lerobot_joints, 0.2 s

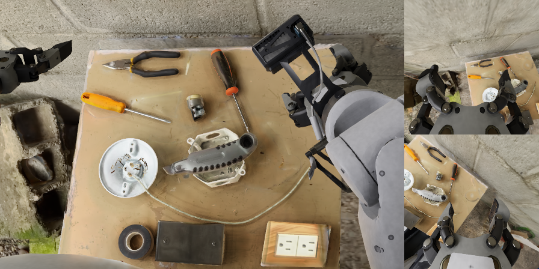R joints -86 -71 84 -125 -69 -21 72, 419 -169 209, 61 33 -72, 60 -79 14, 85. L joints 90 -84 -92 -128 78 -6 -63, 456 236 267, 82 -13 -56, -15 -99 0, 121. Camera 106 -192 956, 29 22 -93, 9 -98 -20
{"right_j1.pos": -86.3, "right_j2.pos": -70.5, "right_j3.pos": 84.0, "right_j4.pos": -124.6, "right_j5.pos": -69.3, "right_j6.pos": -20.9, "right_j7.pos": 71.5, "right_grip.pos": 71, "left_j1.pos": 89.6, "left_j2.pos": -84.5, "left_j3.pos": -92.4, "left_j4.pos": -127.6, "left_j5.pos": 78.3, "left_j6.pos": -6.2, "left_j7.pos": -62.8, "left_grip.pos": 100}

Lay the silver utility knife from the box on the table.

{"right_j1.pos": -82.5, "right_j2.pos": -66.4, "right_j3.pos": 78.6, "right_j4.pos": -122.6, "right_j5.pos": -65.8, "right_j6.pos": -23.9, "right_j7.pos": 74.1, "right_grip.pos": 71, "left_j1.pos": 89.6, "left_j2.pos": -84.5, "left_j3.pos": -92.4, "left_j4.pos": -127.6, "left_j5.pos": 78.3, "left_j6.pos": -6.2, "left_j7.pos": -62.8, "left_grip.pos": 100}
